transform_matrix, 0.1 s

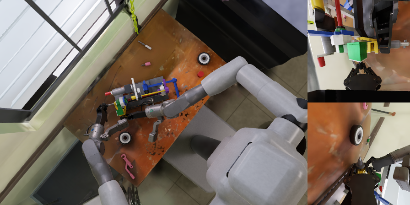R 475 151 50, 58 64 -50, 17 51 85, 34. L 583 171 64, 41 -59 -69, -58 42 -70, 16. Camera 368 78 1330, 3 -6 -100, -78 -62 1
right matrix: -0.795 0.174 0.581 0.475 0.578 0.505 0.641 0.151 -0.182 0.845 -0.502 0.050; gripper: 0.034
left matrix: -0.709 -0.576 0.407 0.583 -0.685 0.422 -0.595 0.171 0.171 -0.700 -0.693 0.064; gripper: 0.016

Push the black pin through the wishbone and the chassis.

right matrix: -0.795 0.174 0.581 0.476 0.579 0.505 0.640 0.151 -0.182 0.845 -0.503 0.050; gripper: 0.000
left matrix: -0.710 -0.576 0.405 0.579 -0.683 0.422 -0.597 0.165 0.173 -0.700 -0.693 0.064; gripper: 0.000
